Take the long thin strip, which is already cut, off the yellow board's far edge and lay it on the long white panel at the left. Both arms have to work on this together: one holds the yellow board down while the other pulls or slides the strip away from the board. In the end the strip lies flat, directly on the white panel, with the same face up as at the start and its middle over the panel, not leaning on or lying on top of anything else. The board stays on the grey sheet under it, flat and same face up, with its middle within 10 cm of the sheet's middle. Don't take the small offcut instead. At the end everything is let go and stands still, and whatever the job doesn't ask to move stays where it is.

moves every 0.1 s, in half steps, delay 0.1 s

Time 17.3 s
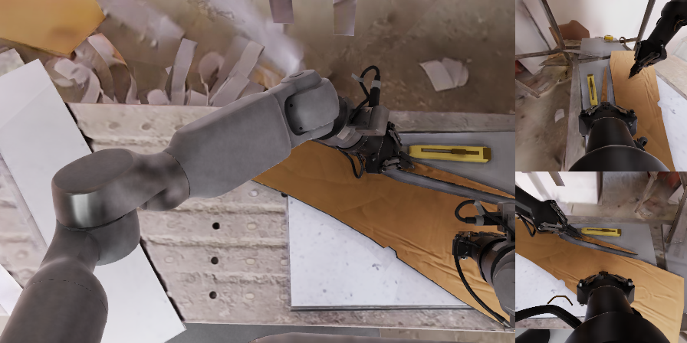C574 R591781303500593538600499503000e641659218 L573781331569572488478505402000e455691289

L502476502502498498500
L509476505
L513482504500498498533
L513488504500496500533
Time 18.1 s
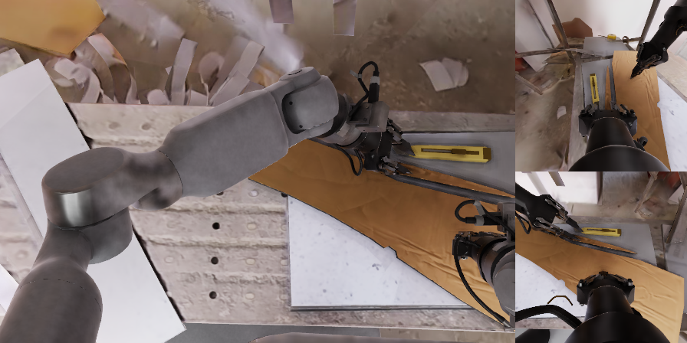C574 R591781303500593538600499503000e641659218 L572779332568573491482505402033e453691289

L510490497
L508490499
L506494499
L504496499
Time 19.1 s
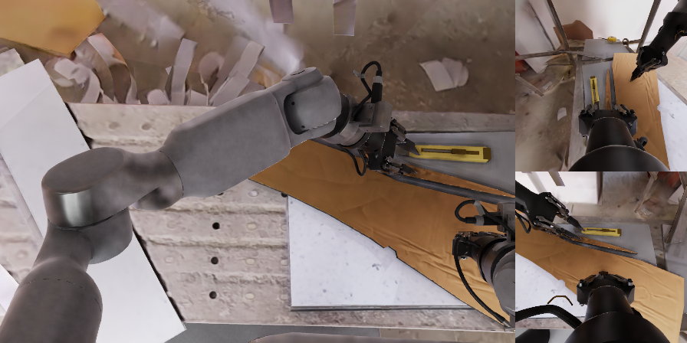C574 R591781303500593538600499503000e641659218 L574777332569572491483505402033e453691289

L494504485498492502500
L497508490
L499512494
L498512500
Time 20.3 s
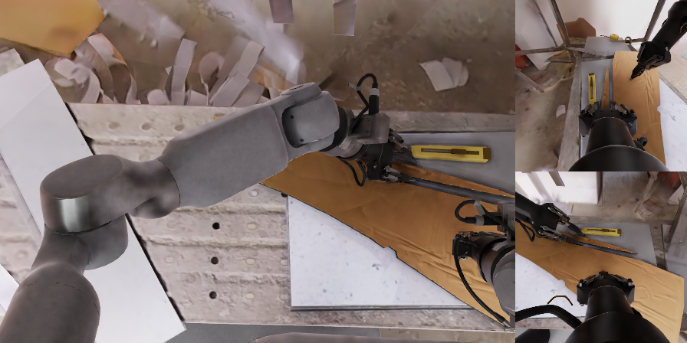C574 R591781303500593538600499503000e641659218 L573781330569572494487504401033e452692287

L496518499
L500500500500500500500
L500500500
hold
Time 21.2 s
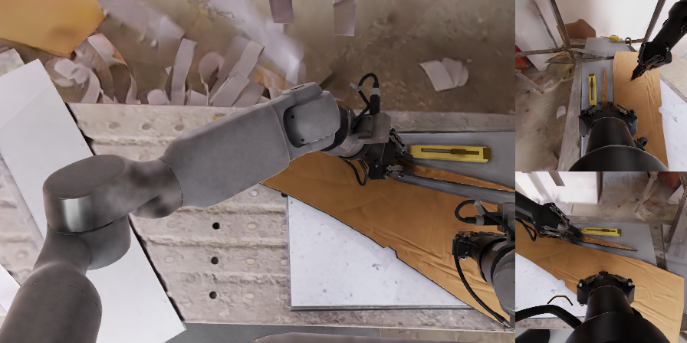C574 R591781303500593538600499503000e641659218 L574781330570571494486505401015e453692287

L500502500500500500486
L500502498500500500486
L500488498
L500476498
L500462502
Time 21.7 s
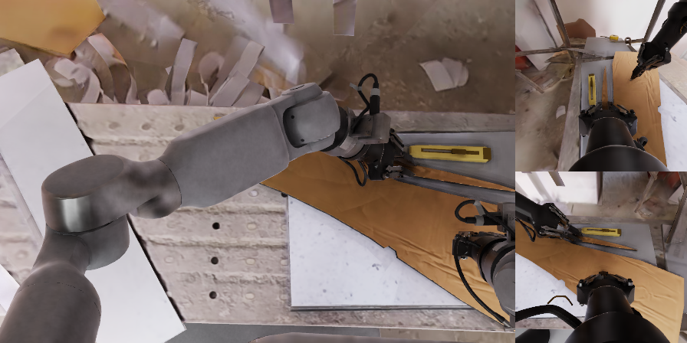C574 R591781303500593538600499503000e641659218 L574781329569572493486504401015e452692288

L503454506
L503468504
L502486502
hold
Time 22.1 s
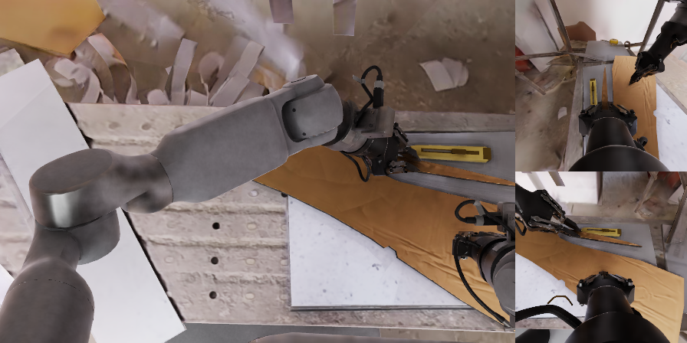C574 R591781303500593538600499503000e641659218 L574774330570571494486505401014e449691288

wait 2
R500486498 L478492499500492500490
R500470498 L457488498500482500490
R501456494502500498514 L441484494500476500490
R499452492502500500508 L438480486500474498490
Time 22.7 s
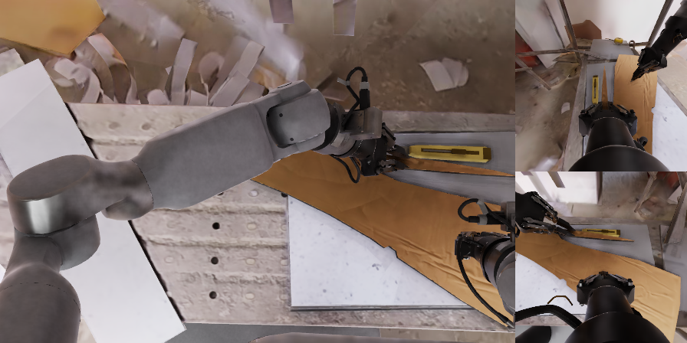C574 R591777302500593538600499503001e642656218 L568773331569572500496505400014e441692286

R497458490502498500505 L446478487500478498490
R500460486502498500531 L446482485500478498490
R501460474500500500532 L440480490500474498490
R501464478500500500523 L444486487500478498490
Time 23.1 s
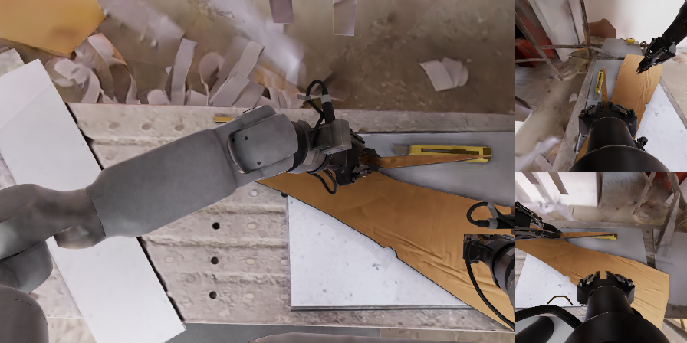C574 R592769299500592538600498503024e644647217 L555770329568572513514505401014e426695277

R499466474500500500539 L444486489500478498490e442500459
R502464469500500500534 L438486490500474498490e442496455
R500468470500498500523 L440492490500478500490
R497478474500498502522 L444494485500478498490
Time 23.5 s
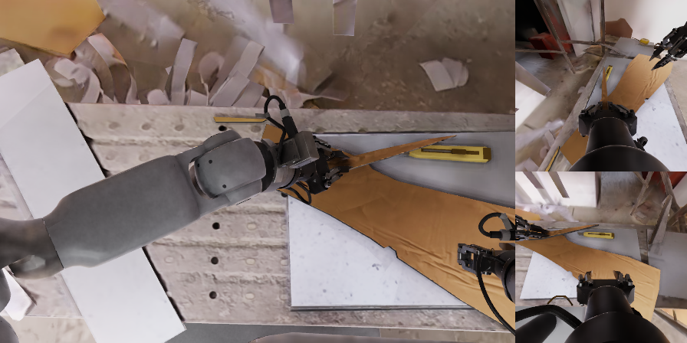C574 R593762294501592538600498503067e646636217 L542768329565572525532505405014e415696268

R497482478500500502518 L436492492500472498490
R500486482500500500512 L442496490500476500490e459492461
R497492490 L446494489500478500490e460486469
R497498496 L436496490500474500490
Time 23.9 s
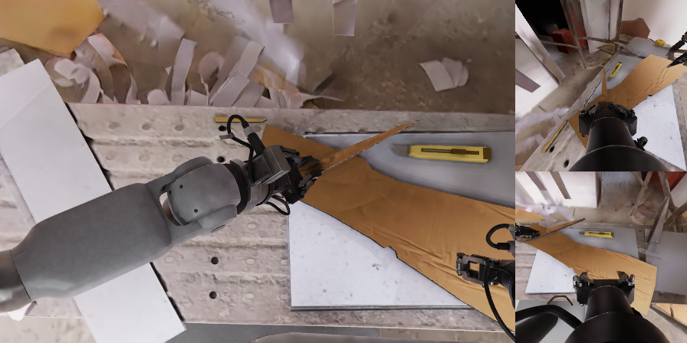C574 R593759290500592539600498503086e646629218 L530767328559571537548505413014e406696258

L444502489500478500490
L444502487500478498490
L434498493500472498490e465484464
L440502492498476500490e469480478
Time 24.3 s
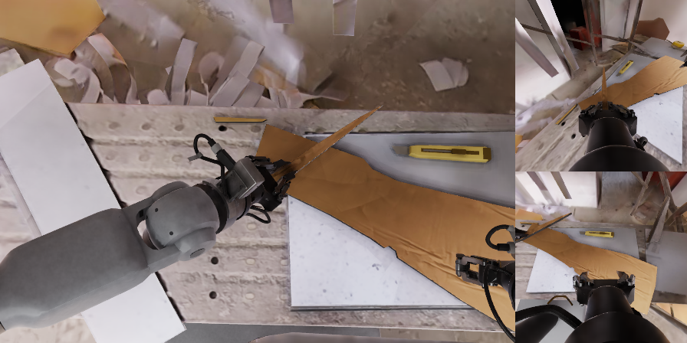C574 R593759290500592538600499503086e646628218 L517766327552571547564505423014e400695249

L446500489500478500490
L438502488500474500490
L442504488498478500490
L443500494500478500490e477482479
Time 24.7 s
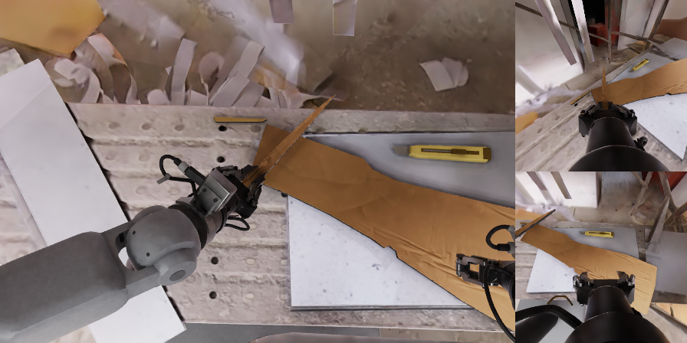C574 R593759290500592538600499503086e646628218 L504767325542572555576505436014e394692243

L433498497502472500490e477480477
L442504490500478500490
L446504487498478500490
L432500493500472500490
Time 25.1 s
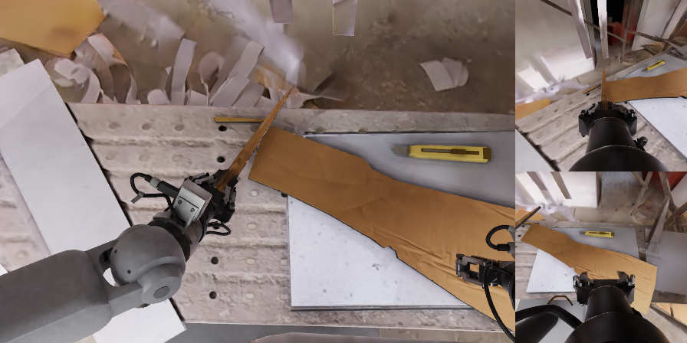C574 R593759290500592538600499503086e646628218 L492767325532571562586505450014e390689237

L442500492500476500490
L440504492500476500490
L435500495500472500490
L440502492500476500490
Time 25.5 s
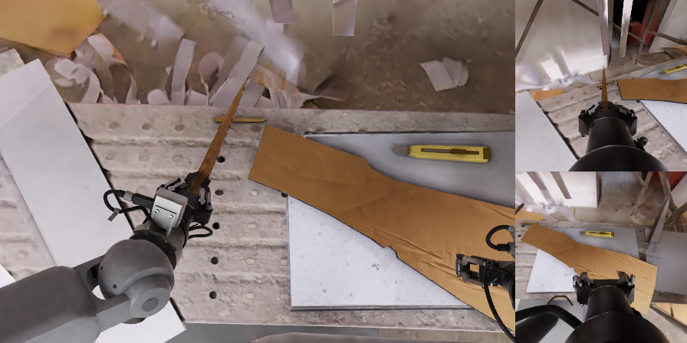C574 R593759290500592538600499503086e646628218 L479767324519571567594505467014e388687232

L443500494500478498490
L430502491500474500490
L439502494500476502490
L442504492498476500490
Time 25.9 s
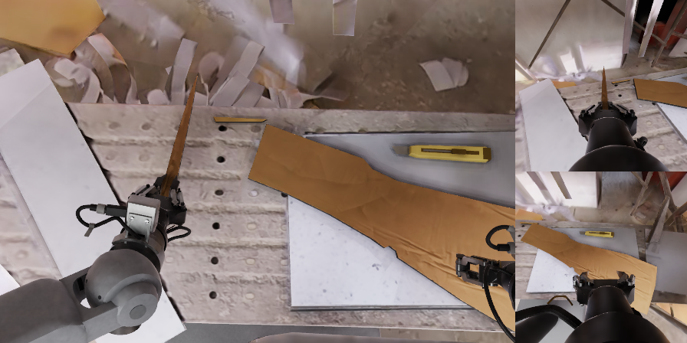C574 R593759290500592538600499503086e646628218 L466767323507571570599505485014e386685227

L433502495500472500490
L439502494500476500490
L440506492500476500490
L431508495500474500490
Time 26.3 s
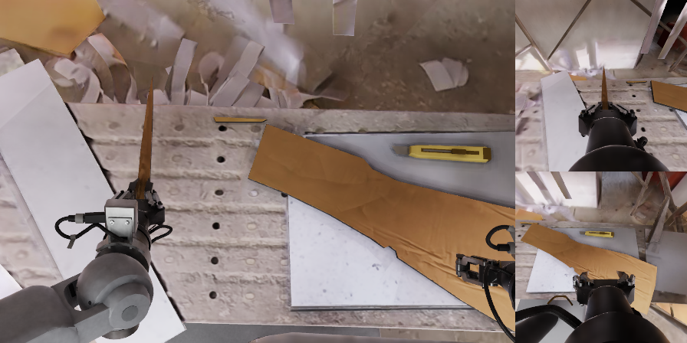C574 R593759290500592538600499503086e646628218 L454768322495571570600504503014e385684224

L437510494500476500490
L433512495500476502490e503504475
L430518493500476502490e505506475
L430520491500474500490
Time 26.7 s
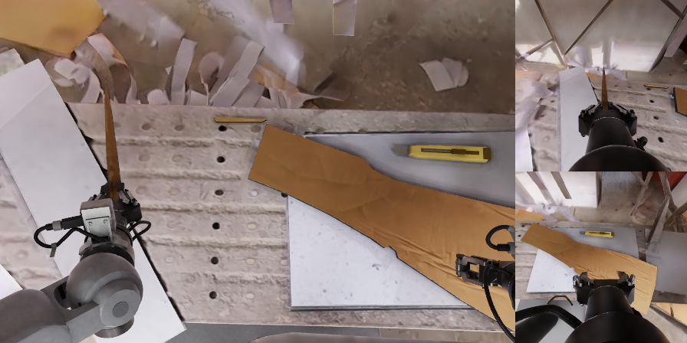C574 R593759290500592538600499503086e646628218 L440770321483571568598505520014e385683220

L432520493500476500490
L441520496500480500490
L447520495498482502490
L457516496498486502490
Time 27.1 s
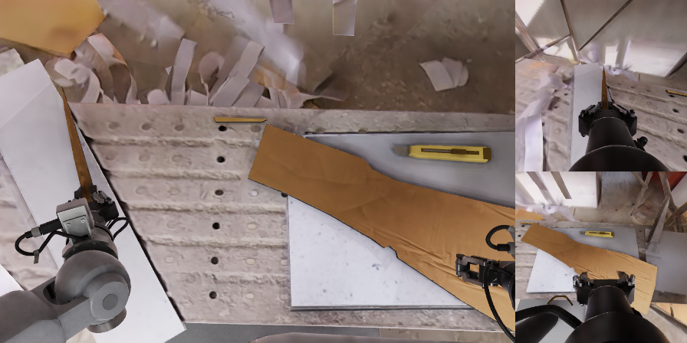C574 R593759290500592538600499503086e646628218 L428773320473571565594504535014e385683218

L469512498500488500490
L473510497500490500490
L477508497500492500490
L481508496500494500490
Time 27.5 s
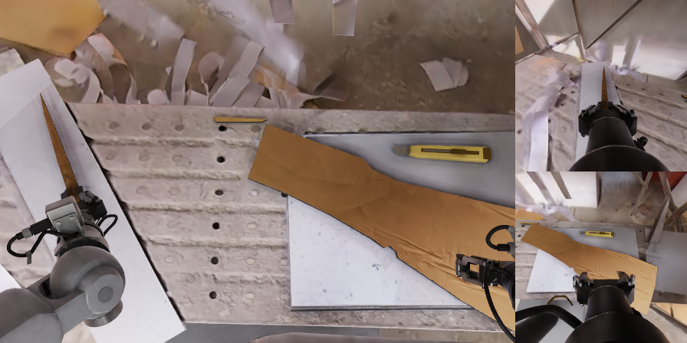C574 R593759290500592538600499503086e646628218 L422775320468571562591505542014e385684217

L483508496500494500490
L484508498
L486508498500494500490
L486506498
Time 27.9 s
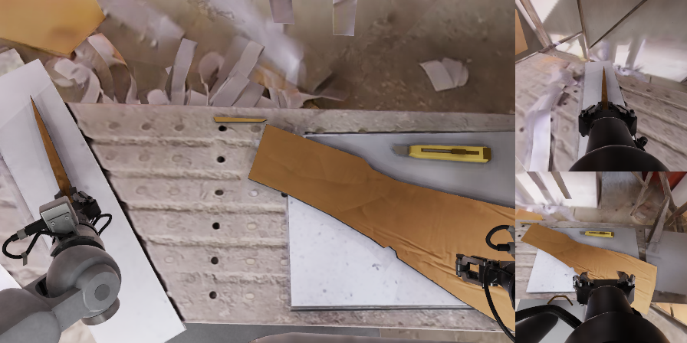C574 R593759290500592538600499503086e646628218 L419777319466571561589505545014e385684217

L492504497
L496502499
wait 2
L497506496
L499512494
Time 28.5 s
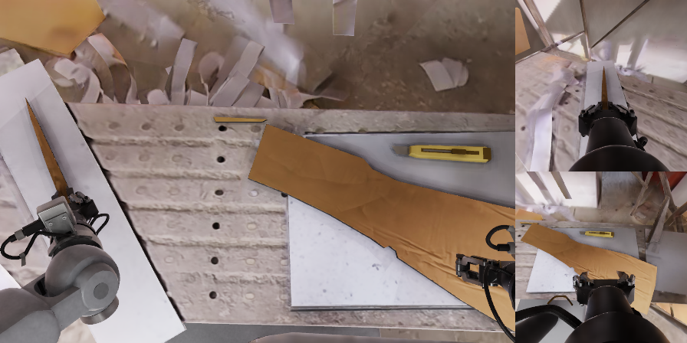C574 R593759290500592538600499503086e646628218 L417777319465571561588505546014e385684217

L501512494
L503514492
L503516492
L503514492
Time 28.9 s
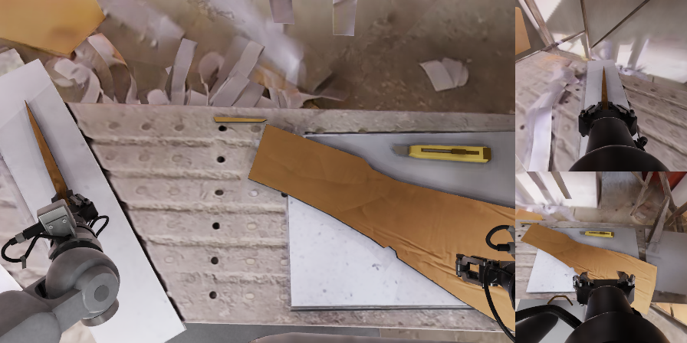C574 R593759290500592538600499503086e646628218 L417779318464571561588504547014e386685216

L505512491
L505512491
L505512491
L503512492
